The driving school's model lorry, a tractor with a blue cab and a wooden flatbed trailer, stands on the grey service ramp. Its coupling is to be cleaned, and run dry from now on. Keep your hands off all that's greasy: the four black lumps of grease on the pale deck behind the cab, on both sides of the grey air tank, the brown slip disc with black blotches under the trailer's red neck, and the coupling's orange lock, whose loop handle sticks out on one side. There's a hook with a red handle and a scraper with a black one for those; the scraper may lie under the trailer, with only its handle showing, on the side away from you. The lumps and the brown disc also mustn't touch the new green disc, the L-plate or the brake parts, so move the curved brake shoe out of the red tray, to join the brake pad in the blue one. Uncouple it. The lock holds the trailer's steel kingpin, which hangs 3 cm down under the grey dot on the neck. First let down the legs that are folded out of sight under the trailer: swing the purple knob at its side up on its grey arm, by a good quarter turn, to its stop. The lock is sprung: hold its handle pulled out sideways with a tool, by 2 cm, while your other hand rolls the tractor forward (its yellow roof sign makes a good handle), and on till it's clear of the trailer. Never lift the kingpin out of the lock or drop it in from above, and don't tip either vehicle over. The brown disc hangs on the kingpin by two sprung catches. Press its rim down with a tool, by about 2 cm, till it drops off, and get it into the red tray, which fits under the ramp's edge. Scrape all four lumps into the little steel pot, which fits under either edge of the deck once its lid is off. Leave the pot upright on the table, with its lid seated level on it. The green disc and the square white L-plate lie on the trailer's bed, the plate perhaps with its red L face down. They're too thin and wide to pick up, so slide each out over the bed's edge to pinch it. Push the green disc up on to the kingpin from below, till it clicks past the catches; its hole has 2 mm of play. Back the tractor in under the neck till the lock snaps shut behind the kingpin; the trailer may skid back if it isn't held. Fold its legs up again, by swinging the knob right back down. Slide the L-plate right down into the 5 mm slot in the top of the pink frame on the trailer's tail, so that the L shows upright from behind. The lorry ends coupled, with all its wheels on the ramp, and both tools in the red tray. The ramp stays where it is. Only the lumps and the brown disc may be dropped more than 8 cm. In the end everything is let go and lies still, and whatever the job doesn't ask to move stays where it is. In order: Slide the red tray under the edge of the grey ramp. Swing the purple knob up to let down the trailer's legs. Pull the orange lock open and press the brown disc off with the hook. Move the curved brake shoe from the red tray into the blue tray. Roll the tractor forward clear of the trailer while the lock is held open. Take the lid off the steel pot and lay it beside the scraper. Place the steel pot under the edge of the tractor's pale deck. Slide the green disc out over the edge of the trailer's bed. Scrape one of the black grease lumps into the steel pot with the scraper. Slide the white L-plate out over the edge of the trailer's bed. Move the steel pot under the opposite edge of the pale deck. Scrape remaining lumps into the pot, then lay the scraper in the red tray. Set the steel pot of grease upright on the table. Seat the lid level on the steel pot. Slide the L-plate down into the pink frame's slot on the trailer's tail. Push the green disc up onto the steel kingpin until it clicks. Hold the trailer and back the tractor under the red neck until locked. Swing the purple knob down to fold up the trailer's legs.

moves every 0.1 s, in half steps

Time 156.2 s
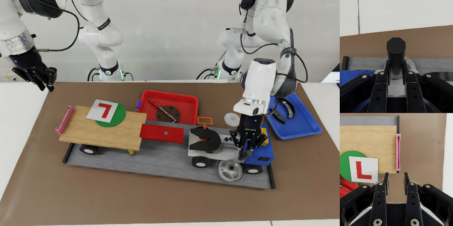C554 R394633369500600500401500511028e403588486 L573673325494579439400500510020e605597474

R496502498 L496496484
L496496490
R502502496 L498470494
R502502496 L498446498
R502502496 L498448498
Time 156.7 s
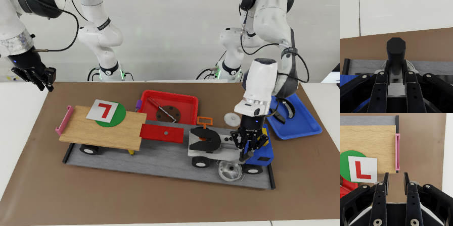C554 R393633369500600500401500511028e403588486 L573670323494579439400500509020e605598473

L496442504
L496442510504504498490
L494442514506504498490
L492446516506504498490
L492452516506504498490
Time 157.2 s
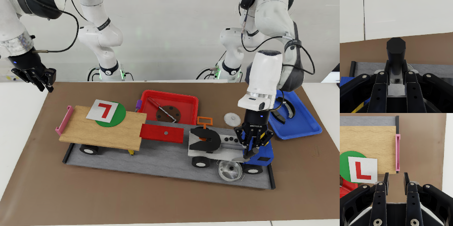C554 R393634369500600500401500511028e403589485 L574662322496579439400501508020e605597474

L490464516504506500490
L490470516504506500490
L490474516506506500490
L490472516506506500490
L490468516506506500490
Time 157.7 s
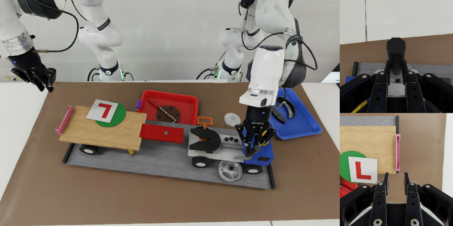C554 R393633369500600500401500511028e403589485 L574658323497579439400502508020e605596475

L490468516506506500490
L488474516506506500490
L488480516506506502490
L488484516506506502490
L488488516506506502490
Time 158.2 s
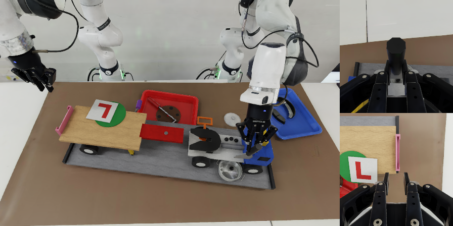C554 R393633369500600500401500511028e403589485 L574656323497579439400502507020e605596476

L488488516506506502490
L488488516506506500490
L488488514506506500490
L488488514506506500490
L488486514506506500490
L490486514506506500490
L488486514504506500490
L488488514504506500490
L488488514504506502490
L488488514504506500490
L488488514504506500490
L490488514504506500490
L490488514504506500490
L490488514504506500490
L490488514504506500490
L490488514504506500490
L490488514504506502490
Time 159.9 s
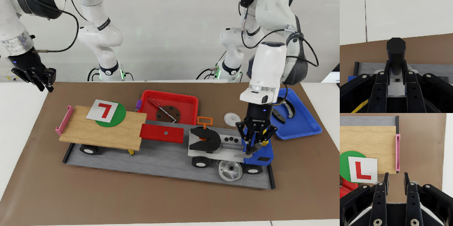C554 R393633369500600500401500511028e403589485 L574655323496580440400502509020e605596476

L492490510
L496494506
L498500504
L498502502
L498502502
L483504530514502496490
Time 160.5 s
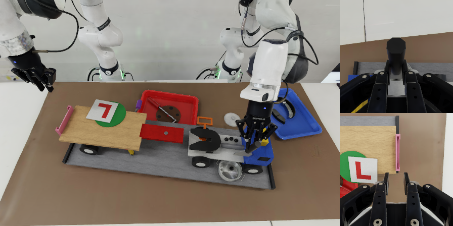C554 R393633369500600500401500511028e403589485 L573654325495580441401501510020e605595477

L470506557524502493490
L468502557522502493490
L462494563522504493490
L460496569524502493490
L458498577528502493490
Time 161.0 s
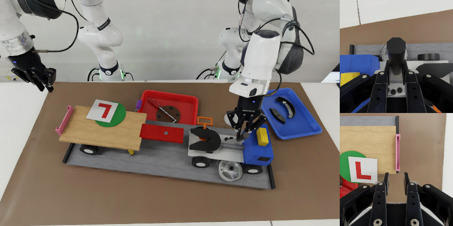C554 R393633369500600500401500511028e403589485 L567655337498589454401505514020e604594481

L464498559522502495490
L468500563524502495490
L474506569526500495490
L474512581530502495490
L478508561522502497490
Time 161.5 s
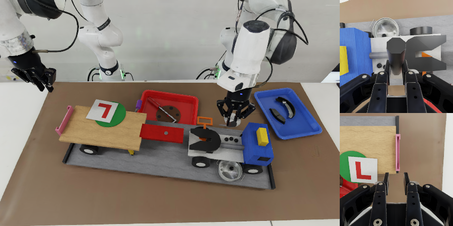C554 R393633369500600500401500511028e403589485 L560656351502596471402507517020e602593483

L486512566522502495490
L494518572524504495490
L496522584528504493490
L498518566522504495490
L506522568522504495490
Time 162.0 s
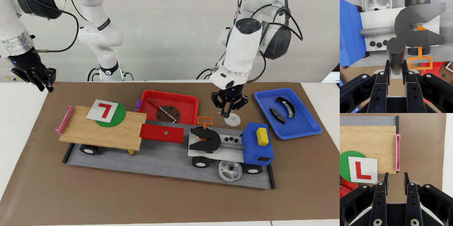C554 R393633369500600500401500511028e403589485 L558659365506599486403508521020e602592485

L512530574524504495490
L519538587526506493490
L518534573520504495490
L522536575520504495490
L528540579522504495490
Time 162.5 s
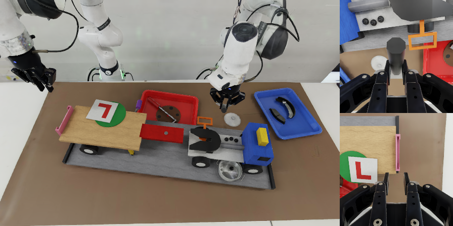C554 R393633369500600500401500511028e403589485 L561664377509600502404508526020e602592487

L535546587524504495490
L532538571518504495490
L538540571518502495490
L544542573518502495490
L550548579520502495490
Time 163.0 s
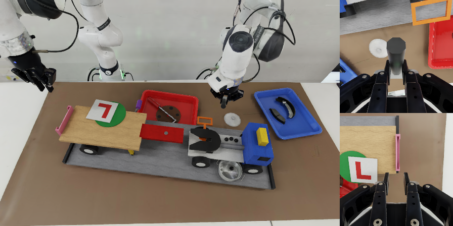C554 R393634369500600500401500511028e403589485 L565671390514598515405509530020e603591490

L544540565516502496490
L548542565516502496490
L552544568518502497490
L558548576520502497490
L548540561516500496490
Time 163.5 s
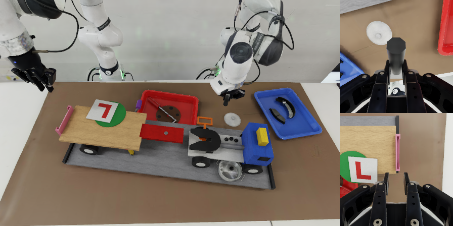C554 R393634369500600500401500511028e403589485 L573679402518595527406508534020e604590493

L550542561514500496490
L554544564516502496490
L560550572518502497490
L552542560514500496490
L554544560514500496490
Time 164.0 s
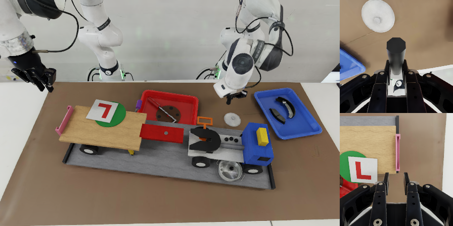C554 R393634369500600500401500511028e403589485 L581688412520591537407506537020e605589494

L558544560514500496490
L564550566516502494490
L556540554512502496490
L560542554512502494490
L564544554512502494490
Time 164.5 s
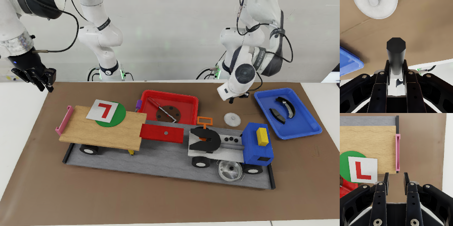C554 R393634369500600500401500511028e403589485 L589696422522586547408503538020e606589495

L572550558514504492490
L565542546510504492490
L567546544510504490490
L569552542512504490490
L575560544514506490490
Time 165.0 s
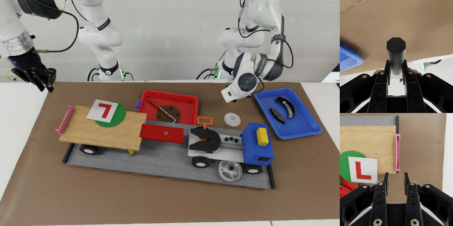C554 R393634369500600500401500511028e403589485 L597702430524580554408501539020e606589495

L563554534510506492490
L553566524510504492490
L544570515510504494490
L538568509510504494490
L530568503506504494490
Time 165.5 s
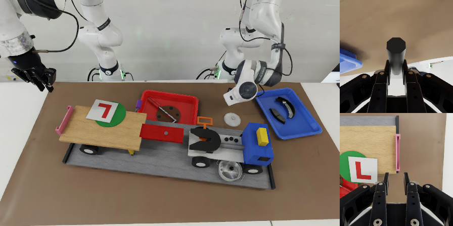C554 R393634369500600500401500511028e403589485 L604712437526575560408499540020e607590491

L526562497504504494490
L522554495502504494490
L520544495500504494490
L520538495498502494490
L520536495498502494490
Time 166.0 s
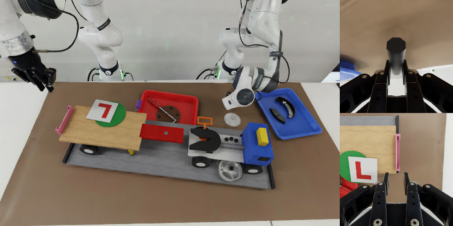C554 R393634369500600500401500511028e403588486 L604719437526574562409498541020e606592486

L520534495498502494490
L520536497498502494490
L520536497498502494490
L520532497498502494490
L520526497498500494490
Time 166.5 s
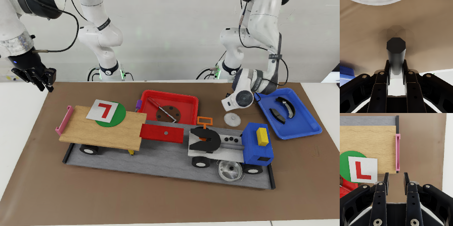C554 R393634369500600500401500511028e403588486 L604722437526574561409498541020e606592484

L520522497498500492490
L520518497498500492490
L520518497498502492490
L520518497498502492490
L520518497498500494490
L518518497498500494490
L518518497498500494490
L518518497498500494490
L518518497498500494490
L518518497498500494490
L516516496498500494490
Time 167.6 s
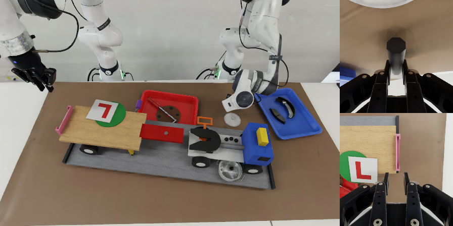C554 R393634369500600500401500511028e403588486 L606723437527574561409499542020e606593483

L510512498
L504506500
hold
hold
hold
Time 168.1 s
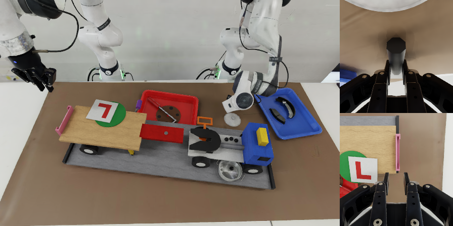C554 R393634369500600500401500511028e403588486 L607725437528574561409500542020e606593482

L502498498500500496520
L500498498500500498520
L498498500500500498520
L498498500500500498512
L494476492
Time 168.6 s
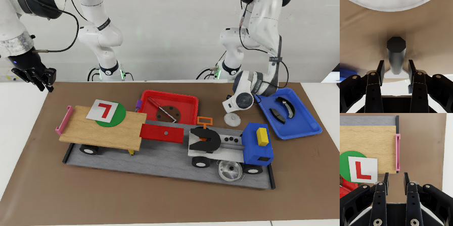C554 R393634369500600500401500511028e403588486 L607725436528574561409500542040e606593482

L490452484
L485424472
L481400463498500500500
L469378449490500502500
L460364439484500506500
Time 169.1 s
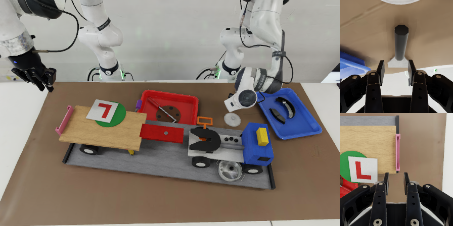C554 R393634369500600500401500511028e403588486 L606713430529575559409503541040e606592485

L450360427478500511500
L444362420478500515500
L438370416477498517495
L435378412477498519495
L431388404479498521495
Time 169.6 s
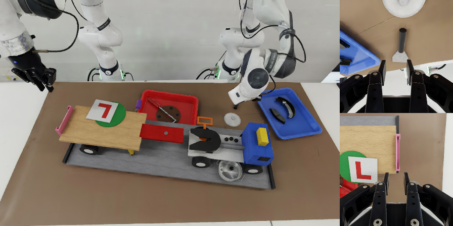C554 R393634369500600500401500511028e403588486 L599690412524586545408506539035e607590491

L429394400479498523500
L427400394479496523500
L425408388479496523500
L429426394483494520500
L433444402485492518500
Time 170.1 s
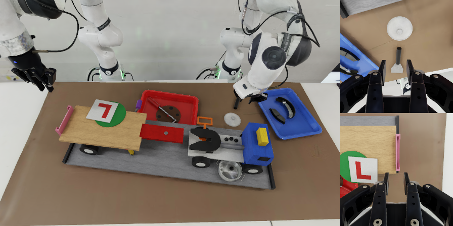C554 R393634369500600500401500511028e403588486 L591673393514595529407503536035e606591489

L433456408487492518500
L444470432494494514500
L442474430492492514500
L440474424488490514500
L435472412486488516500
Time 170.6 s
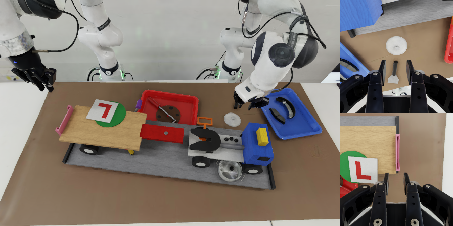C554 R393634369500600500401500511028e403588486 L585668379508597521405502531035e605593481

L444476430490490514500
L442482428488490514495
L440486420486488514495
L435488410484484514495
L444490430490488512500
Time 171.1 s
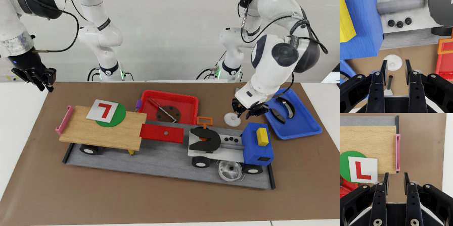C554 R393634369500600500401500511028e403588486 L579667366504599511403501523030e604597475

L442498428490486512500
L440504420488484512500
L437510410484482512500
L446506430488486510500
L448516430488486508500
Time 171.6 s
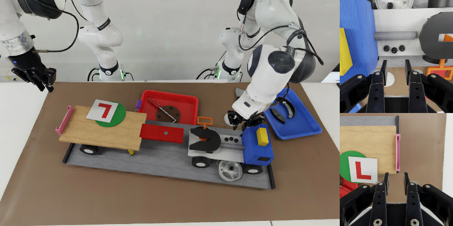C554 R393634369500600500401500511028e403588486 L572669353500600502401500513030e602601468

L450522429486482508500
L450530419484480506500
L460522437488484504500
L464530437488484500500
L466538433486482498500
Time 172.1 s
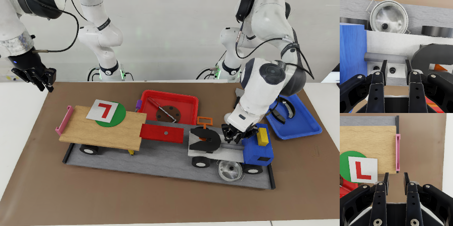C554 R393634369500600500401500511028e403588486 L566676342498600493400498501030e600605462

L466546427482480497500
L470536443486484498500
L474542447488484496500
L477540451488484496500
L477538451486484496500
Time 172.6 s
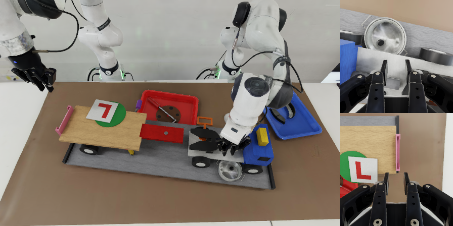C554 R393634369500600500401500511028e403588486 L563687333501599485400500490030e597610457

L479536455488486496500
L481530461490488496500
L485514472492492498500
L487508474492492498500
L489504476492492498500
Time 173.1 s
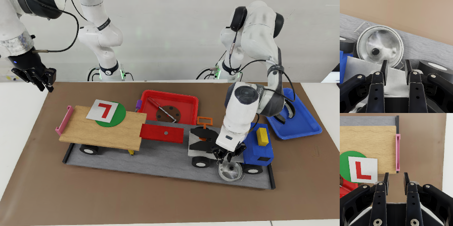C554 R393634369500600500401500511028e403588486 L561693328504598481401501484030e595613455

L489504478492492498500
L489508478492492500500
L489510480492494500500
L489510480492494498500
L490510484492494498500
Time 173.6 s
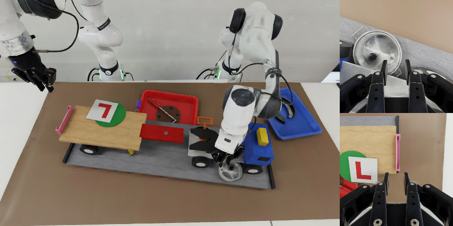C554 R393634369500600500401500511028e403588486 L560696326505597477402500479030e594615454

L490506488494496498500
L492500492
L494496496
L496494496
L496494496
L496494496
L494494496
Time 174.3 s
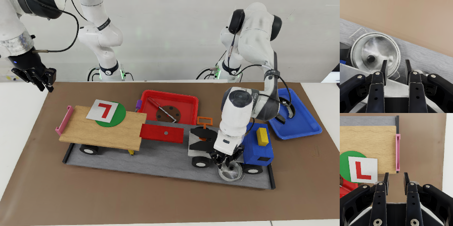C554 R393634369500600500401500511028e403588486 L560697325505597476402500478030e594615453

L494494498
L496494498
L498496498
L500496498
L500496498
L498496498
L498496498
L498496498
L498496498
L498496498
L498496498
L498496498
L500496498
L500496498
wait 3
L502514498
L502530496
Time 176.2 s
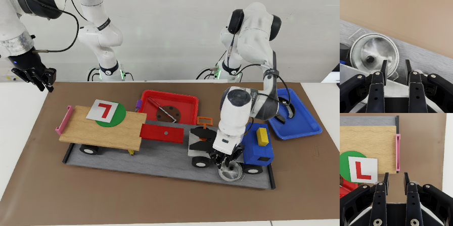C554 R393634369500600500401500511028e403588486 L559697324506597475402500478030e593615453

L502532494
L500538494
L500540494
L500536494
L502532494
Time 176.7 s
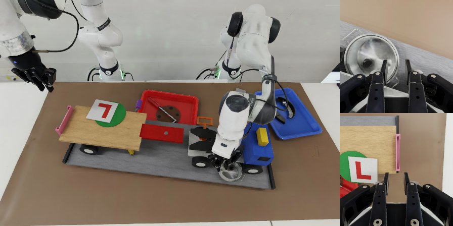C554 R393634369500600500401500511028e403588486 L559702323506597475402501478030e593617452

L502526496
L502524496
L502524496
L502524496
L502522498
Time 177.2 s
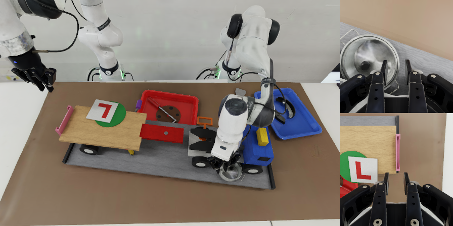C554 R393634369500600500401500511028e403588486 L559705323506597475402501478030e592619451

L502518498
L502512498
L502508500
L502506500
L502506500
L502506500
L502506500
L502506500
L502506500500500500470
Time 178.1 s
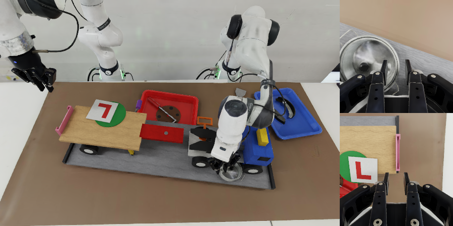C554 R393634369500600500401500511028e403588486 L560707322506597475402501478030e592619450

L502506502500500500470
L500504502500500500471
L500502502500500500487
hold
hold
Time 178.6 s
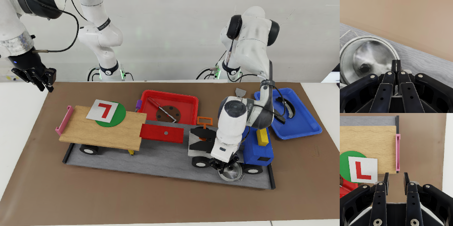C554 R393634369500600500401500511028e403588486 L560707322506597475402501478003e592620450

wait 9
L497498482
L493496462
L490492442
L488488424
L490462432
L492436442
